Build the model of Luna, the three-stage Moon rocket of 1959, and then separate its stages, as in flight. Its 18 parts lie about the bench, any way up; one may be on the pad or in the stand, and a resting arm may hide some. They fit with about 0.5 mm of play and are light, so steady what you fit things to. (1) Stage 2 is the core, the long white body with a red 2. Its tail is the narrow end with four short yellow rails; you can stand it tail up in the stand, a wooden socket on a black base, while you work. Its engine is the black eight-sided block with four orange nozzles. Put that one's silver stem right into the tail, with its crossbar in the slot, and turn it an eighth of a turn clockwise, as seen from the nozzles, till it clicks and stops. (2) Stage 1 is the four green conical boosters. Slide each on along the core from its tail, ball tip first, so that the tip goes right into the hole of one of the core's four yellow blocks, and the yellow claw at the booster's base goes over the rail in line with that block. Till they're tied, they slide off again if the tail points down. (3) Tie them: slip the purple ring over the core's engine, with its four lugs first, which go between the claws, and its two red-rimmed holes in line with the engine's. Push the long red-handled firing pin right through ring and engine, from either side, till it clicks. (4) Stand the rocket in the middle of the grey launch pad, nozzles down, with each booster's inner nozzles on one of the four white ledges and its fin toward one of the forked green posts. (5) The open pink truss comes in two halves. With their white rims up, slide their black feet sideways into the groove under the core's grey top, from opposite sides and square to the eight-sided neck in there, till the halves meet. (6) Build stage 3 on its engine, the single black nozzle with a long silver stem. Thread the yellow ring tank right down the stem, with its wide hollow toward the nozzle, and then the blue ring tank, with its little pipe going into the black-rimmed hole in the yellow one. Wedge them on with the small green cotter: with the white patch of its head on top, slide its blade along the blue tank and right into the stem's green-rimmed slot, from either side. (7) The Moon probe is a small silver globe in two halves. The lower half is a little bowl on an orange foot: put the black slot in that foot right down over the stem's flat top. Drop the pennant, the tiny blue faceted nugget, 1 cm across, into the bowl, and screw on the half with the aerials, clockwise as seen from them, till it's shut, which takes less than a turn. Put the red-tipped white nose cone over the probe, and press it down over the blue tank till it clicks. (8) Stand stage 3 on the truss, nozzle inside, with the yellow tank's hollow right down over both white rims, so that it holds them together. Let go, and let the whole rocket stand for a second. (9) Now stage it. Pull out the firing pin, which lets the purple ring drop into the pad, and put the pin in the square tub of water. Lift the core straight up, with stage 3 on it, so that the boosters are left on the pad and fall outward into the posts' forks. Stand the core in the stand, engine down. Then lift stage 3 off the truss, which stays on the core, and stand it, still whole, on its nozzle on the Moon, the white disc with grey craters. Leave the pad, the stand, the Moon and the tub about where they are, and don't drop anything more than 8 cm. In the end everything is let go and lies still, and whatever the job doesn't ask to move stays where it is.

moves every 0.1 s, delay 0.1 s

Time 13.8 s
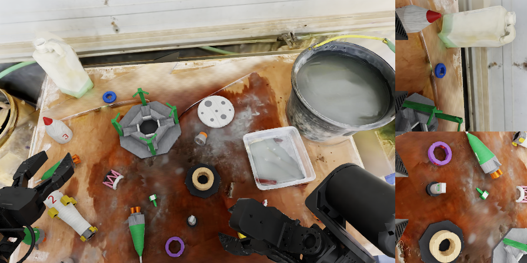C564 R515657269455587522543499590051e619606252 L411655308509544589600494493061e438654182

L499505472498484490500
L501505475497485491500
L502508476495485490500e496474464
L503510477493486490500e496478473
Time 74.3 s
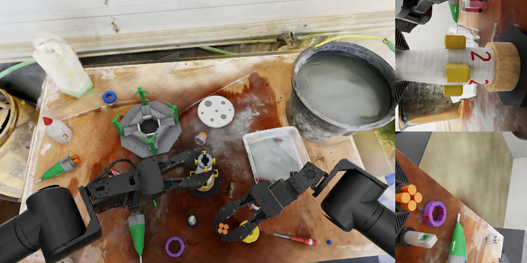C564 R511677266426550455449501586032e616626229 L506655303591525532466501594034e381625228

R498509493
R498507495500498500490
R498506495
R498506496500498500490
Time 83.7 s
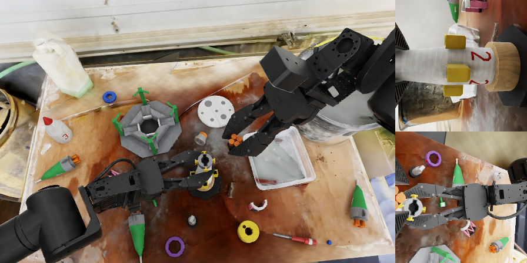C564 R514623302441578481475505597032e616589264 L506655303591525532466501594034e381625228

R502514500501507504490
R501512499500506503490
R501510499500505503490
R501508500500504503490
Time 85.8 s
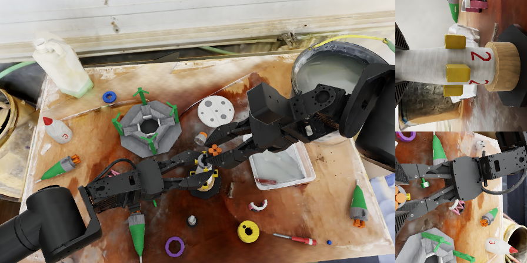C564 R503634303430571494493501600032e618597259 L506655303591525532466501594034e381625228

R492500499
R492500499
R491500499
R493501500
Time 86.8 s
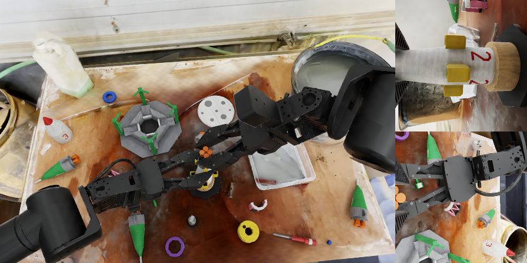C564 R499635302430571494492500600032e615599263 L506655303591525532466501594034e381625228

R500503499
R500505500
R500507500
R500508500
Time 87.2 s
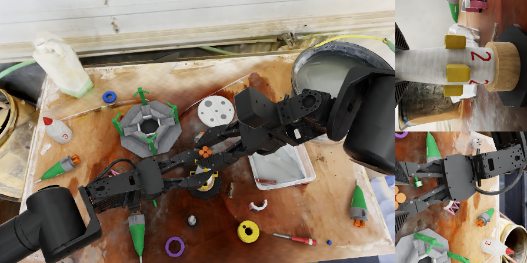C564 R499636302429571495493500600032e615599262 L506655303591525532466501594034e381625228

R501508500
R501508500
R501509500
R501507500
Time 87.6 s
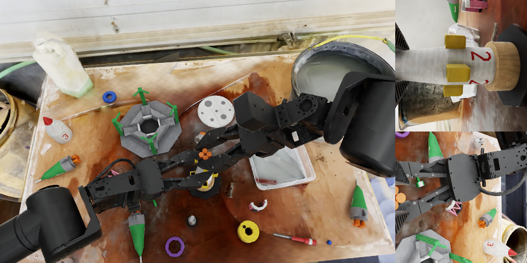C564 R499639302429571495493500600032e615600261 L506655303591525532466501594034e381625228

R501504501
R500502501
hold
hold
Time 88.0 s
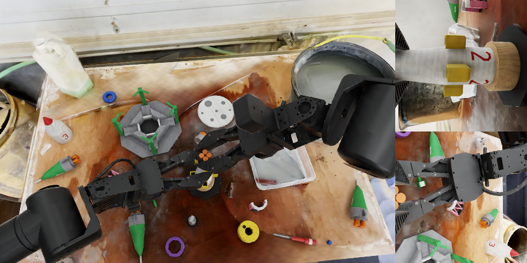C564 R499640302429571495493500600032e615601261 L506655303591525532466501594034e381625228

hold
R500501501501506500490
R500501502501512500490
R501500501501514500490
R501499501500514500490
R501499501500514500490
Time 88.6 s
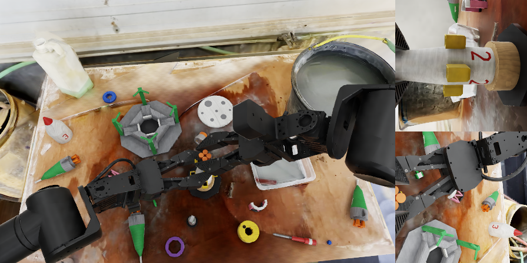C564 R499640303430571507510500600032e616602260 L506655303591525532466501594034e381625228

R501500501501514500490
R501500501501514500490
R501499501500514500490
R500500501500514500490
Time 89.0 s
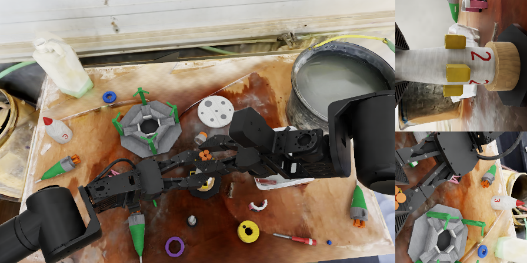C564 R499640303433571522531499595032e615604259 L506655303591525532466501594034e381625228

R500500501500514500490
R500500501500514500490
R500500501500514500490
R500500501500514500490
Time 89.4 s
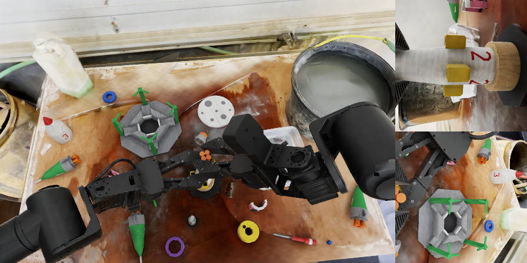C564 R500640304439571536550499586032e613606260 L506655303591525532466501594034e381625228

R500500501500514501490
R501500501501514501490
R501500501501514500490
R500500500500508500490
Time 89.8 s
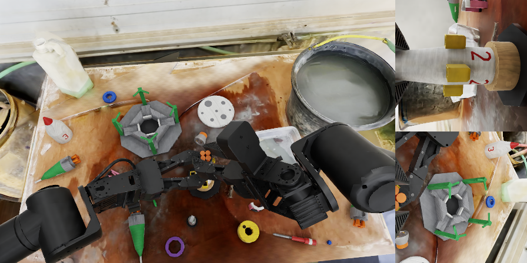C564 R500640304448570548567499574032e611609261 L506655303591525532466501594034e381625228

hold
hold
hold
R500499500500501500518
R500499500500501500518
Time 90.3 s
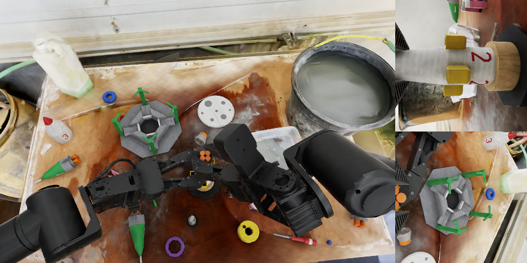C564 R500640304450570550570499571032e610611262 L506655303591525532466501594034e381625228

R500499500500500500515
R499500500500499500507
hold
hold
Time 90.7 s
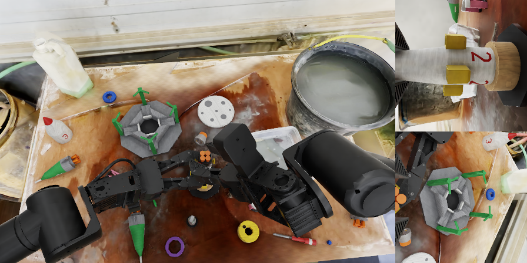C564 R500640304450570550570500571048e610610262 L506655303591525532466501594034e381625228

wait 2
R504489496
R508478491
R510471491
R510471492
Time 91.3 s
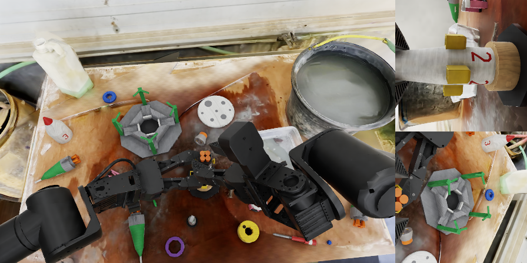C564 R502635302450571550570500571048e611607262 L506655303591525532466501594034e381625228

R506482496
R502493500
hold
hold
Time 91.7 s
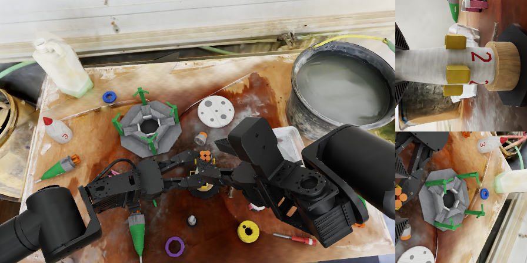C564 R504629301450570551570499571048e613603263 L506655303591525532466501594034e381625228

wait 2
L500500499500508500490
L500500499500515500490
L499500502501517500490
L499501503501517500490
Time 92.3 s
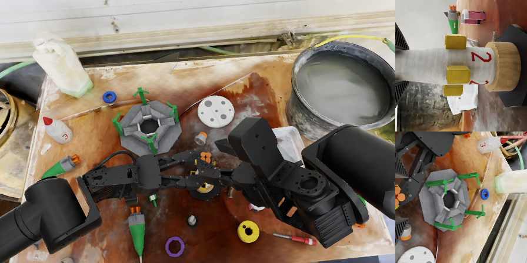C564 R504629300450570550570499571048e613603263 L506655301595525518481501598034e382625231

L499501503501516500490
L499500504501516501490
L499501503501517501490
L499501503501517500490
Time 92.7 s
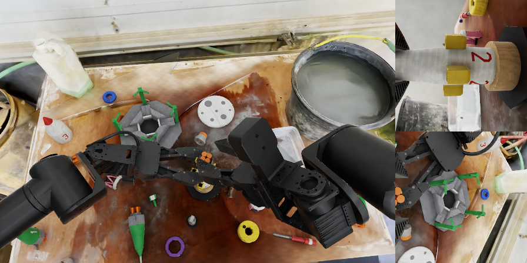C564 R504629300450570550570499571048e613603263 L506655300597525493507501600034e387626239

L499501504500516500490
L499501504500516501490
L499501503501517501490
L499501503501517500490
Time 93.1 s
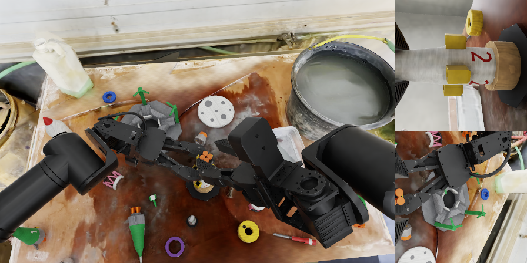C564 R504629300450570550570499571048e613603263 L506655299591525468533501594034e394627248

L500501505501509500490
L500501505
L499501503501499501514
L499501503501499500508
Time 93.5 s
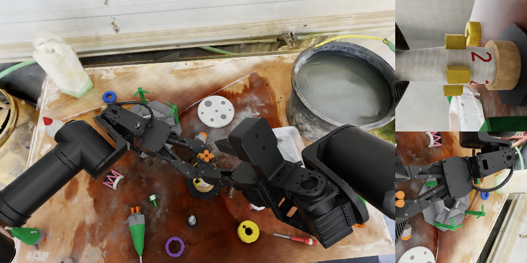C564 R504629300450570550570499571048e613603263 L506655299587525457544501590034e400627254

L499501502501500500506
hold
hold
hold
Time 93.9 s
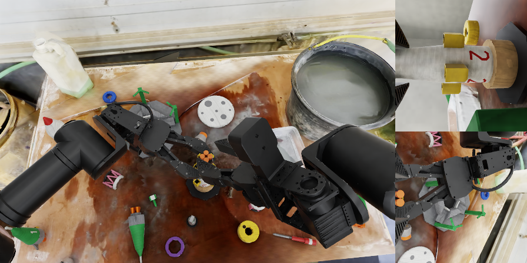C564 R504629300450570550570499571048e613603263 L506656300587525458543500590041e400627254

hold
L491497505
L484495509
L483494511
L491496507e494490503
L493497505e494490503
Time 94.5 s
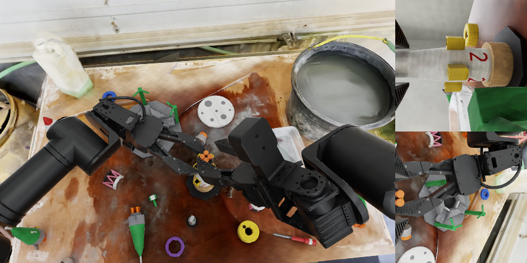C564 R504629300450570550570499571048e613603263 L501654302587525458544500590041e398626254

L491499505
L491498505
L492498504
L493498504
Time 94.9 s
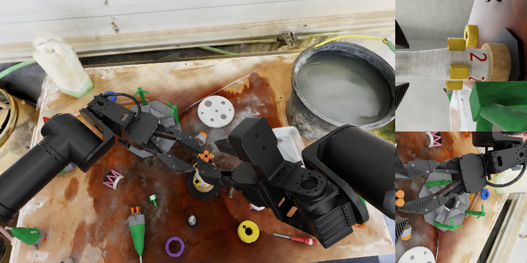C564 R504629300450570550570499571048e613603263 L498653304587525457544500590041e397623255

L493498504e495491502
L494497504e495490503
L494499504
L497500502
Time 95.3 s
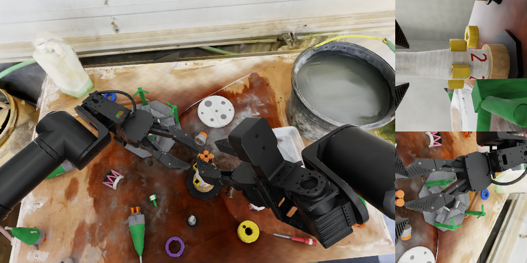C564 R504629300450570550570499571048e613603263 L496652305587525458544500590041e396621255

L498500501
hold
hold
L495485499499498500527
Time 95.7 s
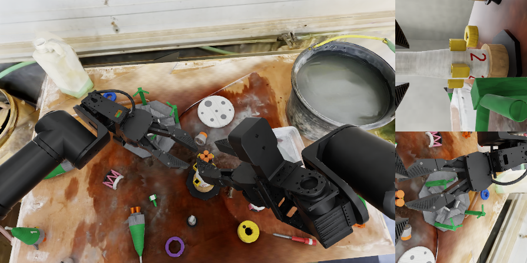C564 R504629300450570550570499571048e613603263 L495652305587525458544500590041e395620255

L490470497498497500527
L493474503497492500521
L498487508495487500508
L498497509492485501500
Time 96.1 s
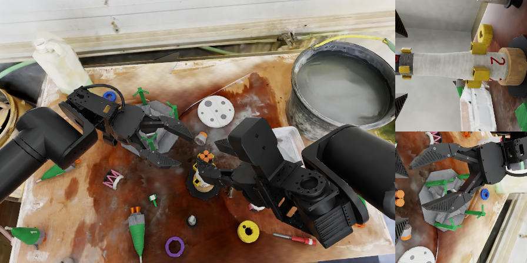C564 R504629300450570550570499571048e613603263 L493644306591523465535504594067e390617252

L498499509491484501500
L496499509492484502500
L495500508492484504500
L494500508492484505500
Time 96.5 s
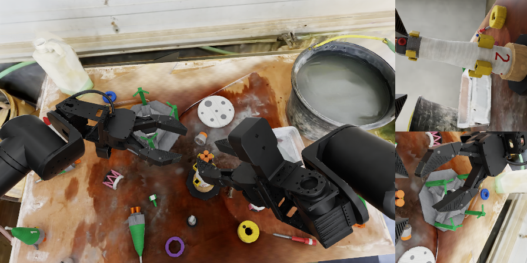C564 R504629300450570550570499571048e613603263 L491643311596522485511517598068e384614247

L493500507492485505500
L491501507492485506500
L489502507492485508500
L488501506492486509500
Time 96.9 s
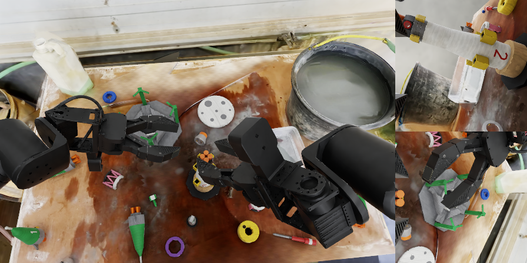C564 R504629300450570550570499571048e613603263 L488644315596529505486529595068e379610242

L487500505493487510500
L485501504494488511500
L484501504494488511500
L483501503494488512500
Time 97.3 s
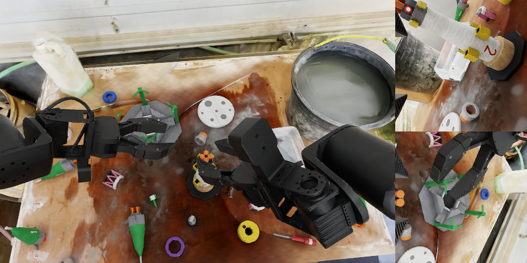C564 R504629300450570550570499571048e613603263 L482646317588544519463536586068e377606241

L481502502494489513500
L480502501494490514500
L480502500494490515500
L479503499495492515500
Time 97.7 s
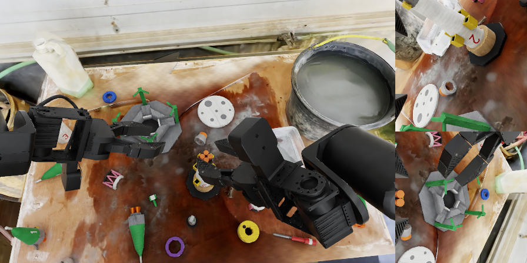C564 R504629300450570550570499571048e613603263 L473648317573563527442536573068e377602244

L477505498495493516500
L475506497495493517500
L475506497495494517500
L474507496495496517500
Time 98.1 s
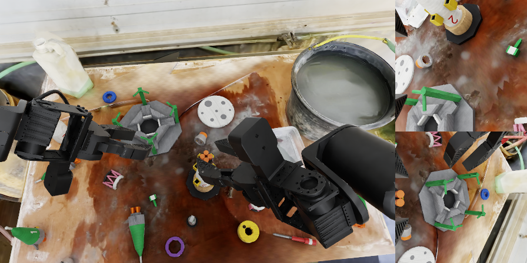C564 R504629300450570550570499571048e613603263 L463650315553580528427527563068e379597249

L473508496495496517500
L472509495496497518500
L471510495496498519500
L470511495496499519500
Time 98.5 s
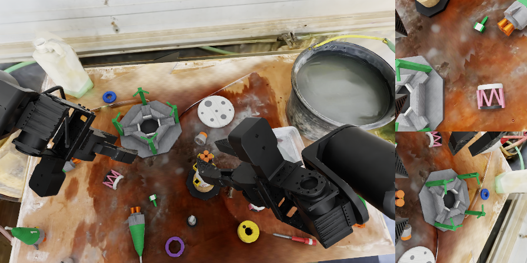C564 R504629300450570550570499571048e613603263 L452653312530593523419512557068e382592255

L469512495496500519500
L469512494497501519500
L469512495497502519500
L469513496497503519500
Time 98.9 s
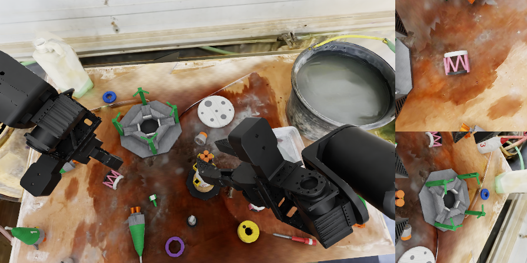C564 R504629300450570550570499571048e613603263 L439658309504598518418493556068e386586260

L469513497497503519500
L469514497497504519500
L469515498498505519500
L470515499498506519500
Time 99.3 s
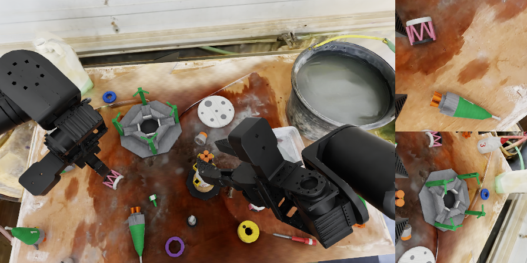C564 R504629300450570550570499571048e613603263 L426664308478597514425474561068e391583265

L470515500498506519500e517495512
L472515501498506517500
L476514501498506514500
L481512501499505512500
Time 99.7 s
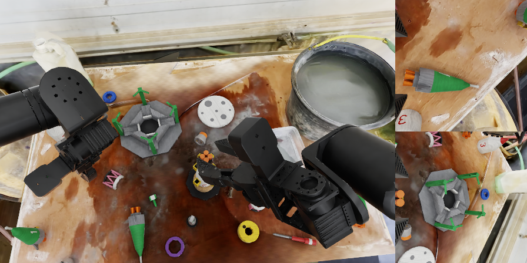C564 R504629300450570550570499571048e613603263 L414669308456589513439459568068e397582269

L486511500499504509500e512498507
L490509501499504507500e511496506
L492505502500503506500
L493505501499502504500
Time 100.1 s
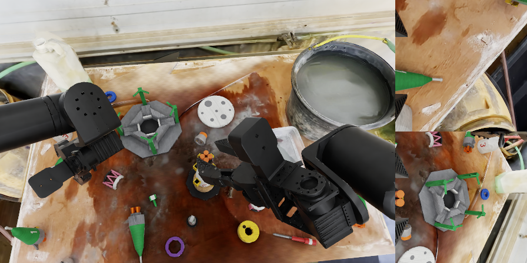C564 R504629300450570550570499571048e613603263 L409673308446583515448453571068e400582272

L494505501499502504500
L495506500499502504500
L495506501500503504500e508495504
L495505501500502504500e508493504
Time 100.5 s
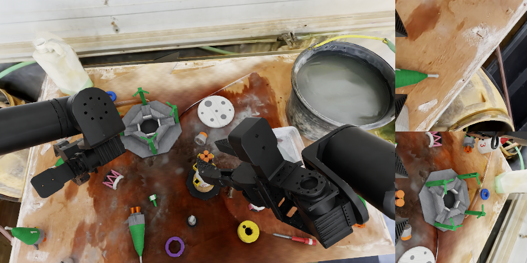C564 R504629300450570550570499571048e613603263 L406676308442580515452451573068e402583273

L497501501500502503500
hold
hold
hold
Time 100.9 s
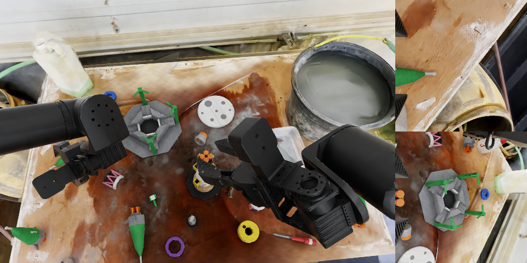C564 R504629300450570550570499571048e613603263 L405676309440578516455450574068e404582274

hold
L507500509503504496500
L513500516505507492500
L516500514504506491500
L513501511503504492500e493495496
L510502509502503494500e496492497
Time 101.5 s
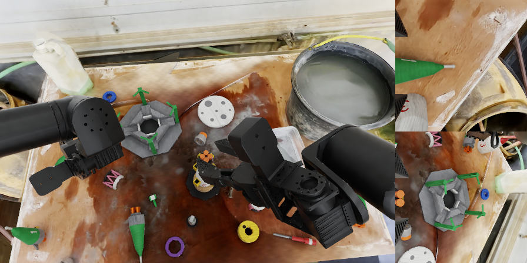C564 R504629300450570550570499571048e613603263 L409677314449582526456449574068e400583272

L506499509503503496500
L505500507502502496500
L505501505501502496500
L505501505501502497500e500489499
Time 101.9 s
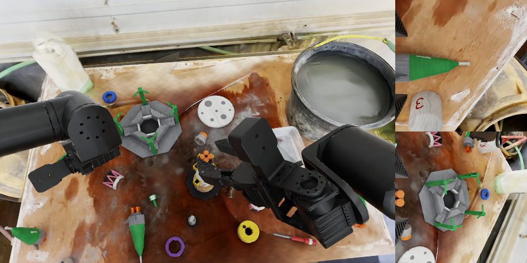C564 R504629300450570550570499571048e613603263 L411677318455584531456449574068e399581271

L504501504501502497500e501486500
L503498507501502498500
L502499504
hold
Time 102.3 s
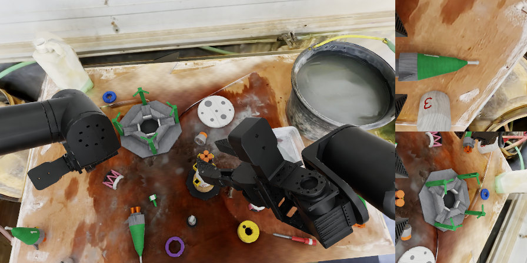C564 R504629300450570550570499571048e613603263 L413677320459585532456450575068e399579270

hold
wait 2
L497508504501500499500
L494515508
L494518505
